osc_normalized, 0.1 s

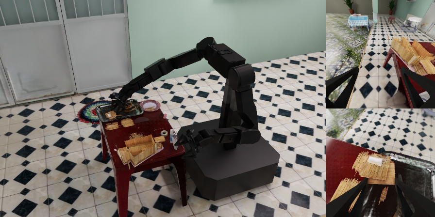R 660 -254 59, 64 25 -72, 35 -94 0, 63. L 422 334 129, 93 -2 -36, -1 -100 3, 99. Camera 910 1424 1223, -28 -78 -56, -94 34 0

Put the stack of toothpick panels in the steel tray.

[0.010, -0.056, -0.002, 0.005, 0.002, -0.015, -0.05, 0.000, 0.000, 0.000, 0.000, 0.000, 0.000, -0.98]
